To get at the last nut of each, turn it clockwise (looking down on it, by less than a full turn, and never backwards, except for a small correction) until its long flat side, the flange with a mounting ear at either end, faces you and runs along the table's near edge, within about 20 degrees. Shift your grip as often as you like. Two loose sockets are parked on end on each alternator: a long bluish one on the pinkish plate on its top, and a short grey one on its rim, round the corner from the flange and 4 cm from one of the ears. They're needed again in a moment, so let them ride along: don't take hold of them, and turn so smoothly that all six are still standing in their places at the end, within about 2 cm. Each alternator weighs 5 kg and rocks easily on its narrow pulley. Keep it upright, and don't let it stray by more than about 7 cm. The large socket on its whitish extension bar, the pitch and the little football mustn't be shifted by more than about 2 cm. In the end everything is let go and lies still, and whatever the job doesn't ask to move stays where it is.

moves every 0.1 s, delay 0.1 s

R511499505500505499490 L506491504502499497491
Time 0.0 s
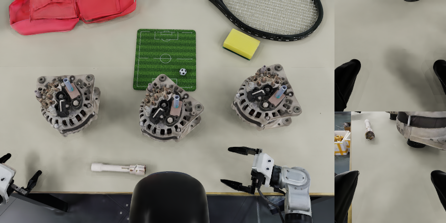C567 R534714304406522526527500596082e568697247 L400721308529550582586524455081e424688245

R521499509499510498490 L512482509503497495491
R544497518499520497460 L524462520508495490462
R560494526498527496462 L534447528511493486466
R573493532498533496460e514482502 L542436534513492482473
R578493534497535496465e514481507 L544434535512492481489
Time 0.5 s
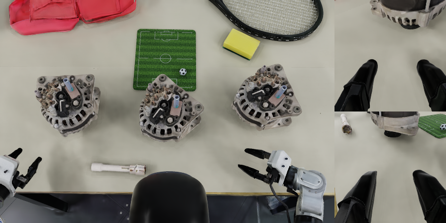C567 R552714312418528550552501585030e570694248 L409707315528538588592514464037e424687239

R579495537496536496471 L542440533510494483495
R577497540496537497486 L538448529508495485500
R570502543496535497500 L527463521506497490500
R563509542495533497500 L518476513504498494500
R546513534494525498500 L507489506502499498500
